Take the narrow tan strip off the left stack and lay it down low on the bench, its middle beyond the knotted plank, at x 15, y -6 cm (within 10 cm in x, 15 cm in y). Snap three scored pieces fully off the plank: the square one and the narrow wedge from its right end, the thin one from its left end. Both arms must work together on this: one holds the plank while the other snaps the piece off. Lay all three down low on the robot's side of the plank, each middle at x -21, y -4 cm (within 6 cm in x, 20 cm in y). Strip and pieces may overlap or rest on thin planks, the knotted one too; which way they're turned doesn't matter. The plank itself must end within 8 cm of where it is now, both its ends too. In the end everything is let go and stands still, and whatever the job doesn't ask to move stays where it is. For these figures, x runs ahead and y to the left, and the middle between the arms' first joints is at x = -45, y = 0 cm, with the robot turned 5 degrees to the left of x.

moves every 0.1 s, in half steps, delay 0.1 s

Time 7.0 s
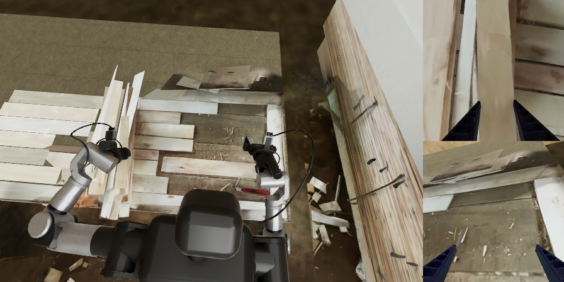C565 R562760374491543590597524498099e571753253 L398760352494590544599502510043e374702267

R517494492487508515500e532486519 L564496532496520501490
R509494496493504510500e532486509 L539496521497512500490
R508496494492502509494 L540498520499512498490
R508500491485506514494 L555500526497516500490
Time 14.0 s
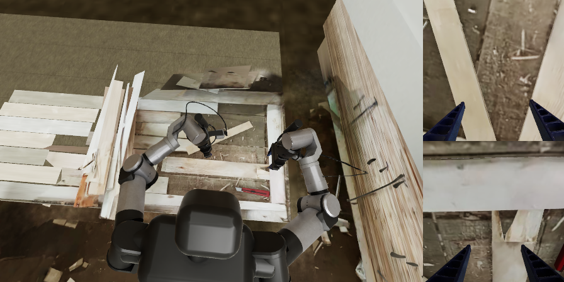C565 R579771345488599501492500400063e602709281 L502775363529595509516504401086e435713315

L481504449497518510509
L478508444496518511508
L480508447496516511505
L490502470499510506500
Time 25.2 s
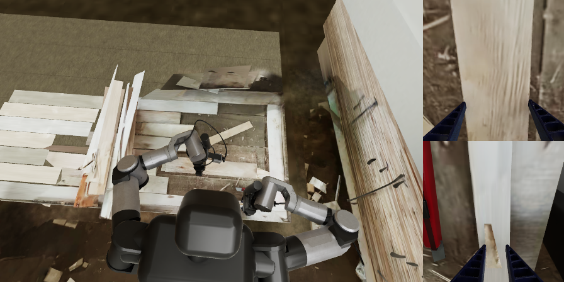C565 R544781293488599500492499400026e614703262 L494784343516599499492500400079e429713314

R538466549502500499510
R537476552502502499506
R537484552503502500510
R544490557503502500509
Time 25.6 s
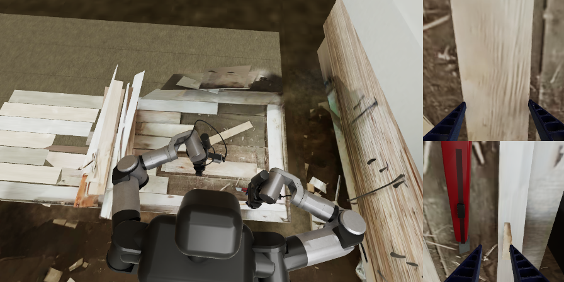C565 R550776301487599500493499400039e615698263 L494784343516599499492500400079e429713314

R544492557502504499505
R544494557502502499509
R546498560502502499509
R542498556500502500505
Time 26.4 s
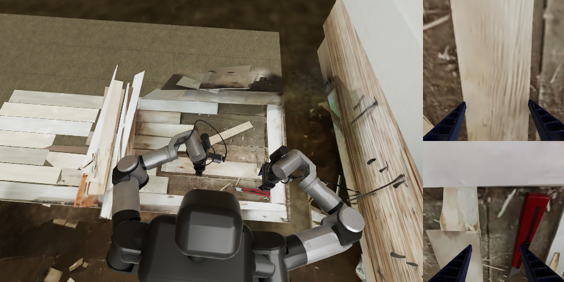C565 R568777323488599501493500400061e613699266 L494784343516599499492500400079e429713314

R519500528500502500509
R521502527500502500509
R519502528501502502505
R516504521
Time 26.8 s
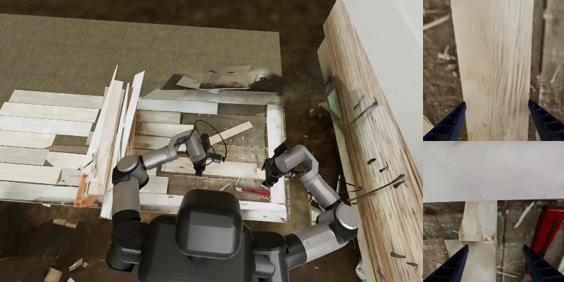C565 R572777328488599501492500400069e612701269 L494784343516599499492500400079e429713314

R512502516
R511500514
R511500514
R510500513
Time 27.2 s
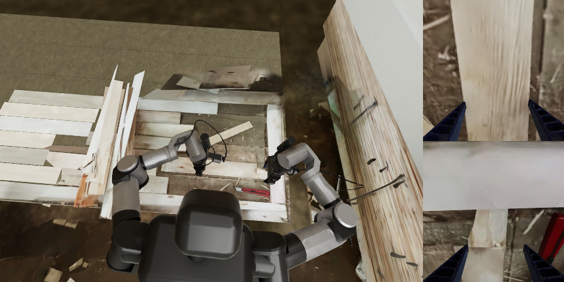C565 R574778330487599501492500400069e611702270 L494784343516599499492500400079e429713314

R510500513
R506500511
R502500506
hold
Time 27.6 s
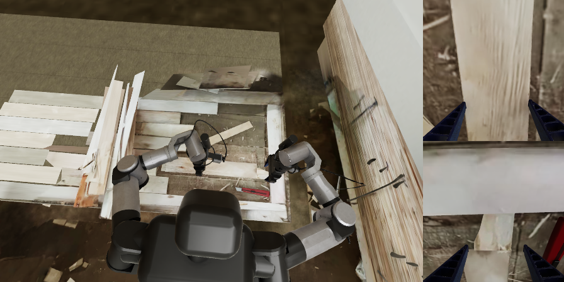C565 R575778332487599501492500400069e610703271 L494784343516599499492500400079e429713314

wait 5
R500518503
R500538503
R499536498
R501526494
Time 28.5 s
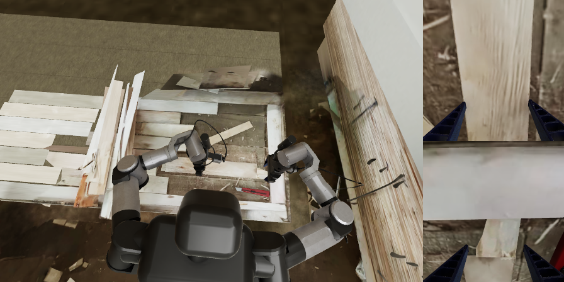C565 R575783333488599501492500400069e609705271 L494784343516599499492500400079e429713314

R500514497
R500508497
R500504500500500500462
R500502500500500500462
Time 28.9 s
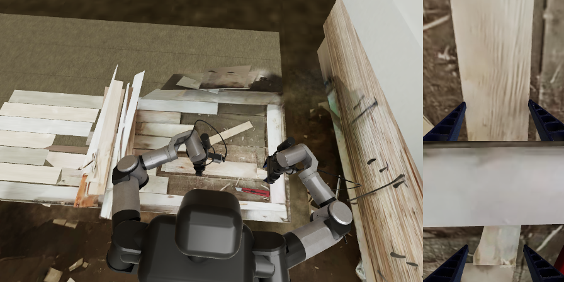C565 R575785333488599501492500400056e609706271 L494784343516599499492500400079e429713314

R499502498500500500475
R500502500500500500484
R500502500500500500484
R500500500500500500484
R500496500499500488490
R500490500497500477490
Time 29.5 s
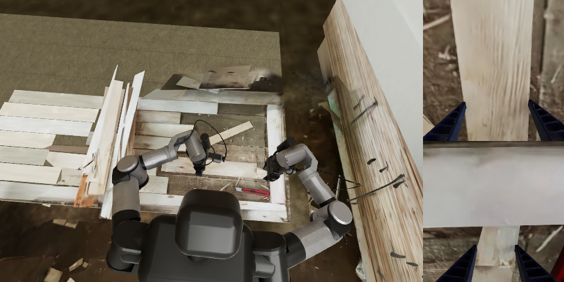C565 R575785333491600501491500400048e608706273 L494784343516599499492500400079e429713314

R500484500497498467490
R500482500497498462490
R504470499499498478490
R510458500501498494490
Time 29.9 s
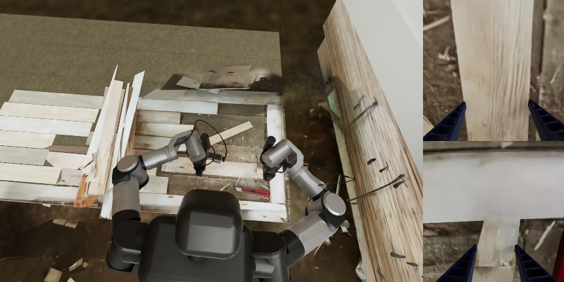C565 R575782332512599498492499400048e605704278 L494784343515599499492500400079e429713314

R510470503
R501488504
hold
hold
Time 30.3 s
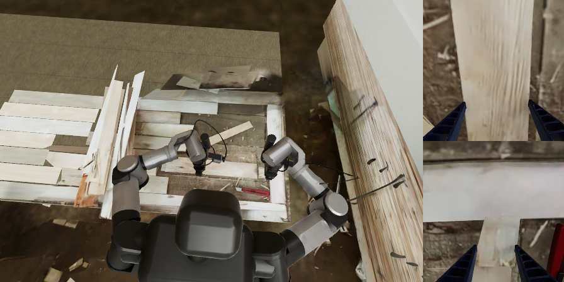C565 R577778332512599499492500400048e606702278 L494784343516599499492500400079e429713314

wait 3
R481484492501500504490
R464474479500500507490
R451474472500500507490
R443480465500500507490
R441482462500498507490
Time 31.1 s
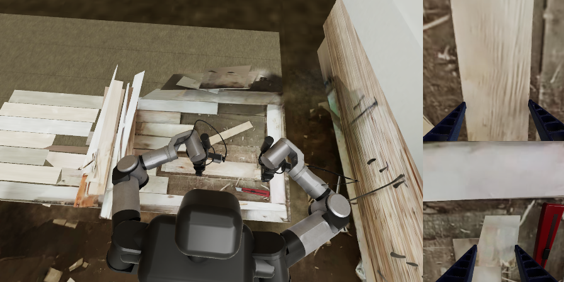C565 R567773327506600500491500400048e607701278 L494784343516599499492500400079e429713314

R463488475e504480502
R463496475e501482504
R450500468500500503490
R435502461500498507490
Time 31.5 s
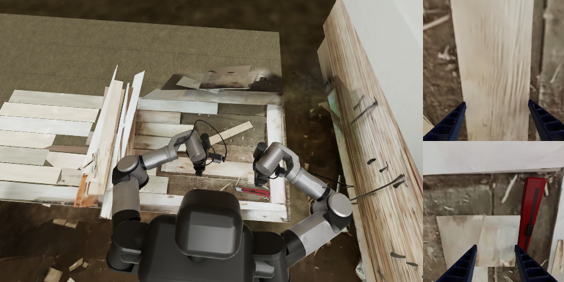C565 R557771321504600500491500400048e607699278 L494784343516599499492500400079e429713314

R458502474
R459504473501498504490
R446504466499500506490
R436504458499498506490
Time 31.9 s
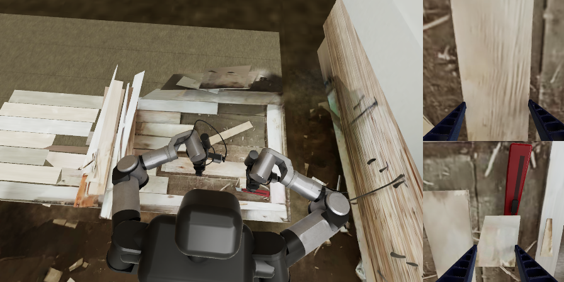C565 R547771315500600500491500400048e606701280 L494784343516599499492500400079e429713314

R459502473e492496513
R459502473500498503490e491494514
R447502467499500506490
R435502461500498507490
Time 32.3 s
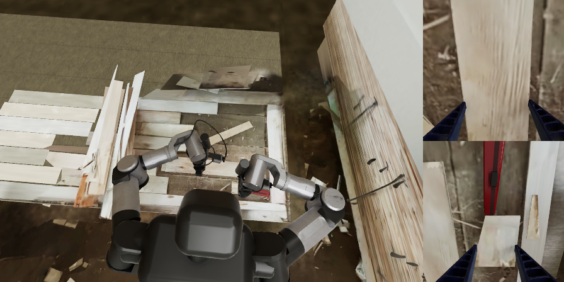C565 R536771309497600500491500400048e603702283 L494784343516599499492500400079e429713314

R458500474
R459504473500496503490
R447508467501498504490
R440510460500498507490
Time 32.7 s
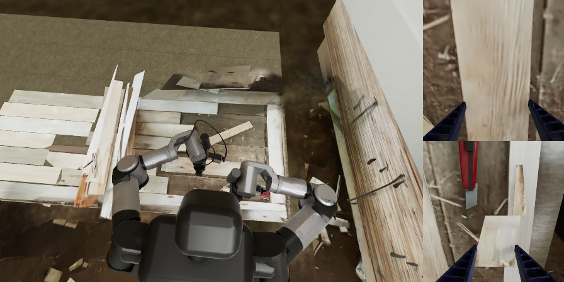C565 R526772303493600501491500400048e599705286 L494784343516599499492500400079e429713314

R462508473e482504516
R477522483e489506508
R480534487500500503490
R479536483
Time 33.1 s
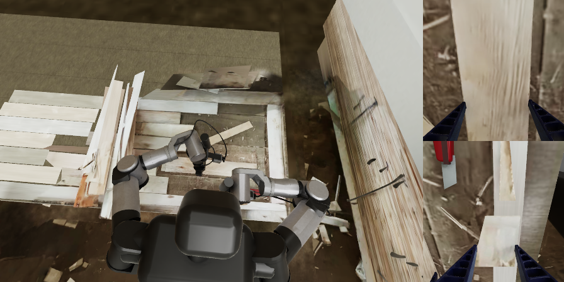C565 R519776299490599502492501400048e595709289 L494784343516599499492500400079e429713314

R486530485
R489524488500500503490
R491520492
R493516490
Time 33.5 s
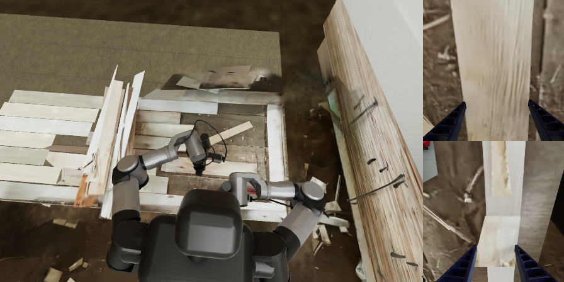C565 R517781297489599502492501400048e593713288 L494784343516599499492500400079e429713314

R491514492
R495512494
R499514496
R499516498
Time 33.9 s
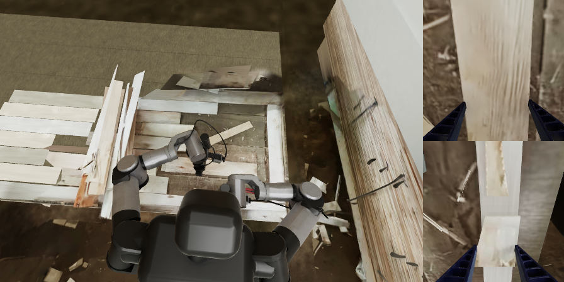C565 R516783296488599502492501400048e593714288 L494784343516599499492500400079e429713314

R500514497
R500508497498500501516
R500504497498502501516
R502504499498502501512
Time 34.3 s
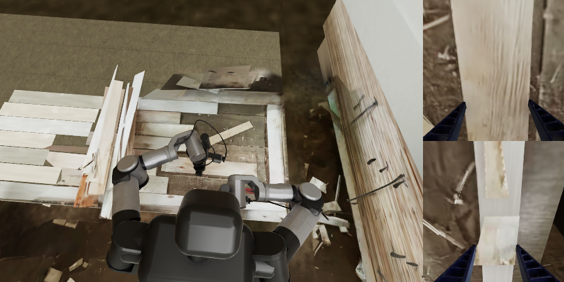C565 R516784296488599502492501400061e593715287 L494784343516599499492500400079e429713314

hold
hold
hold
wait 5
R500486500 L500500500500500500514
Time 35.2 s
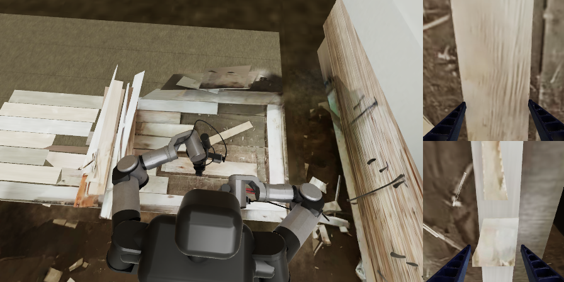C565 R516785296488599501492500400063e593714287 L494784343516599499492500400079e429713314

R500472500 L500500500500500500514
R496458518502500499505 L500500500500500500519
R495452534502498499505 L500500500500500500510
R492466556503500500509 L500478500500500500505
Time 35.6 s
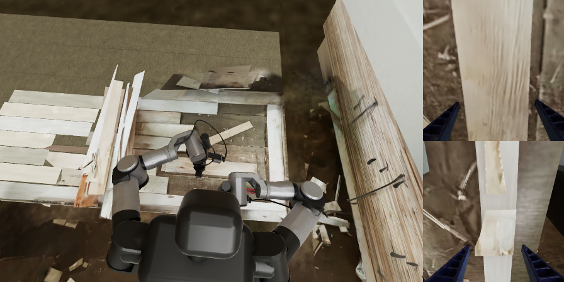C565 R515777298488599500492499400067e592712290 L494784343516599499492500400100e428713315

R492484569503500500507 L500458500
R493494563500500500510 L474456505
R494494558500502500507 L444470505
R494494545 L444482505
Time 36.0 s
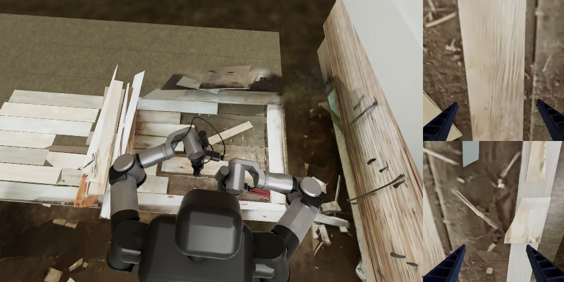C565 R514775311488599500492499400079e590709293 L488777344515599499492500400100e424710314

R493496543503500500507 L444490502
R494500548503500500506 L434494502
R494500548 L435496504e445482484
R492502546500500500507 L437496503e449480483
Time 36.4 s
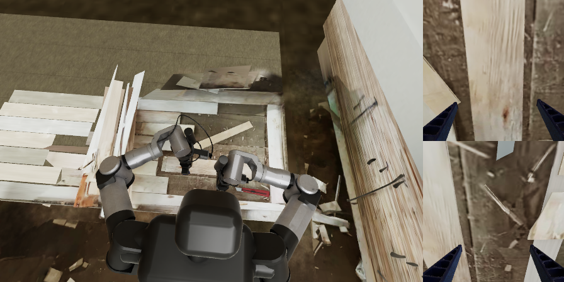C565 R513775320488599501492500400085e587709296 L476776345516599499492500400100e413708311

R494502548500500500507 L431498505
R494504545 L435498504
R494506545500500500507 L437496503
R494508545500500500506 L435498504
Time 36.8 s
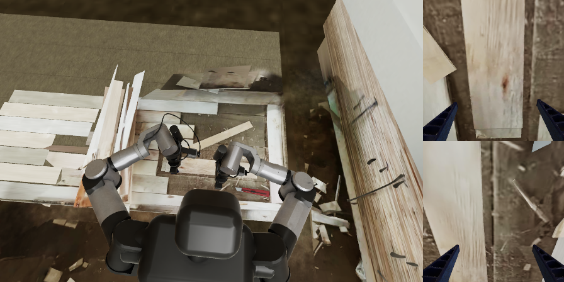C565 R512776329488599501492500400094e583708298 L462775346515599499492500400100e403705307

R496508541 L440498503
R497504525 L466498501
R497504520500500500506 L473498501
R497504520500500500506 L470498500
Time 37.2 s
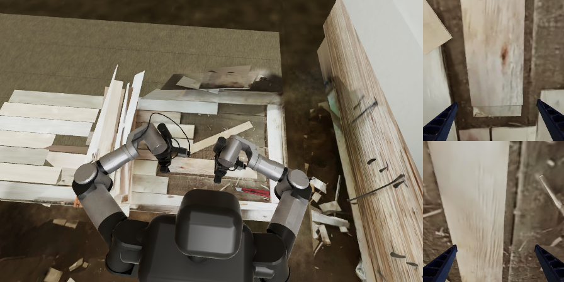C565 R511778336487599501492500400099e579708300 L453775346516599499492500400100e397703303

R497504520 L468498501
R497502515 L476498501
R497502512 L481498502
R498502511 L484500502
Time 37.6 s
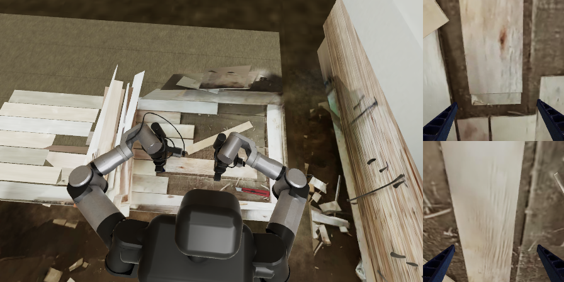C565 R511778339487599501491500400102e577708301 L447775347515599499492500400100e394701301

R497502510 L486500501
R498502507 L486498501
R498502507 L488498501
R498502507 L490500503
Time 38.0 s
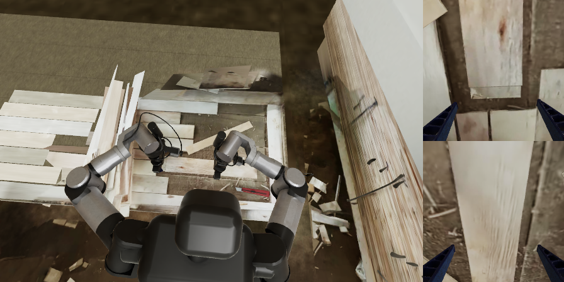C565 R511779341487599501491500400102e576708301 L445774347515599499492500400100e393701300

R498500507 L488500501
L493498500
hold
hold
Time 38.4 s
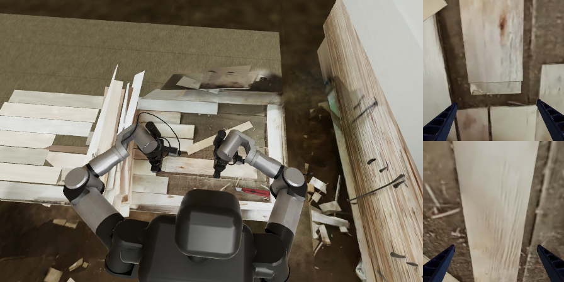C565 R511779342487599501491500400102e576709302 L443774347515599499492500400100e392700299

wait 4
R500514500 L498504501
R498526501 L498506501
R502528499 L500506500
R502518499 L502506499
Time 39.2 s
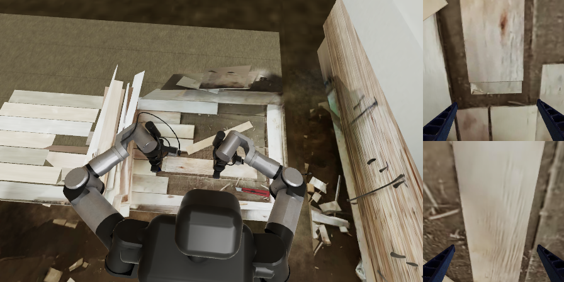C565 R510782342487599501492500400102e575710301 L443775347516599499492500400100e392701299

R502516499 L500512500
R502516499 L500516500
R503514498 L499516498
R502510499500500500495 L499514498
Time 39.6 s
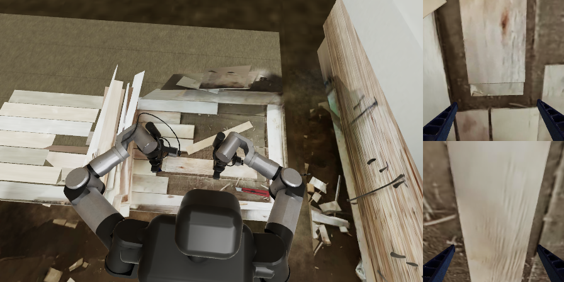C565 R511784342488599501492500400102e575711301 L443777347516599499492500400100e392702299

R502506499500500500495 L499514498
R502504499 L500514500
R502504499 L500512500
R502504499499500498464 L502508499
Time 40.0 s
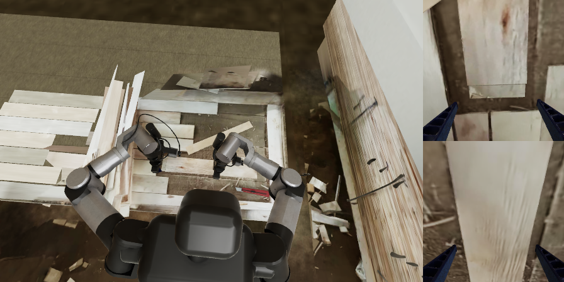C565 R511785342487599501492500400098e575711301 L443779347516599499492500400100e392702299

R500504500499500498464 L500504497
R500500500500500500478
R500500500500500500484
R500500500500500500484
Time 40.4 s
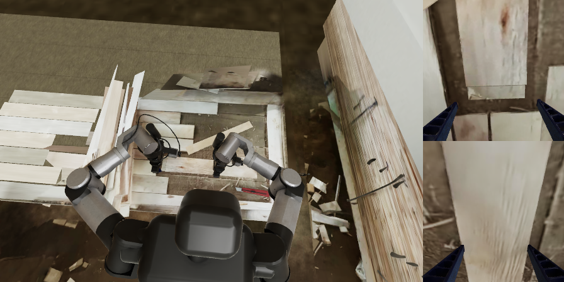C565 R511785342488599501492500400079e574711301 L443779347516599499492500400100e392703299

R500500500500500500484
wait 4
L498514501
L497528502
L497528500
L500522500
L501512502
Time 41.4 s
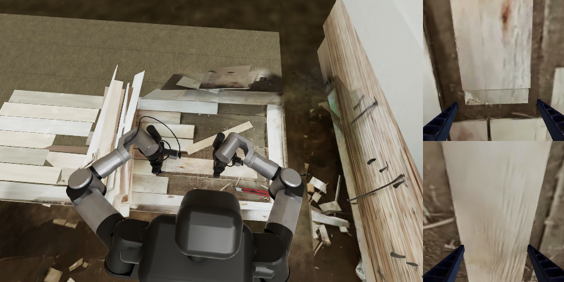C565 R511785342488599501492500400079e574711301 L443784347516599499492500400100e393705299

L500506500
L500502500500500500462
L500502500500500500462
L500502500499500498475
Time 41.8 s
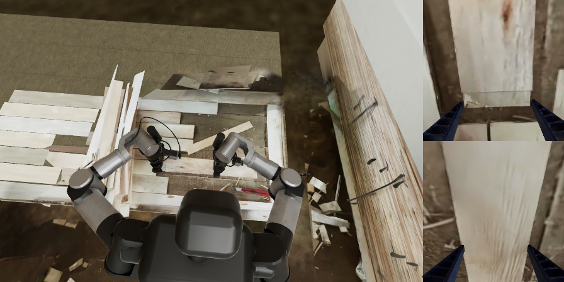C565 R511785342488599501492500400079e574711301 L442785347515599499492500400078e393705299

L500500500499500498485
L500500500500500500485
L500500500500500500485
L500498500500500513490
L500496500501500524490
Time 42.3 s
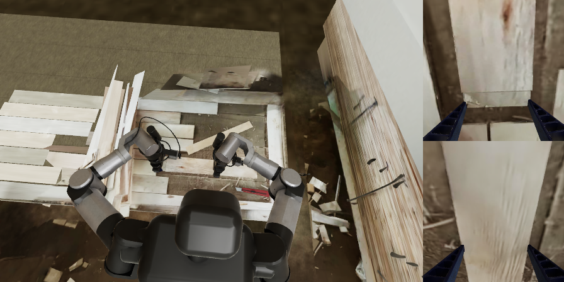C565 R511785342488599501492500400079e574711301 L442785347512599499492500400078e395705300

L501492502503500533490
L500490500502500536490
L497476502503502520490
L490462503
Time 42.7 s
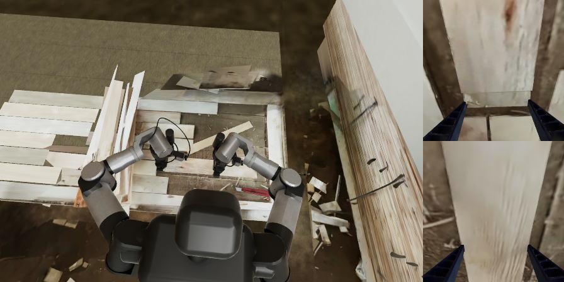C565 R510785342488599501492500400079e574711301 L442783347491600500492499400078e401705306

L492472503
L501488504
hold
hold
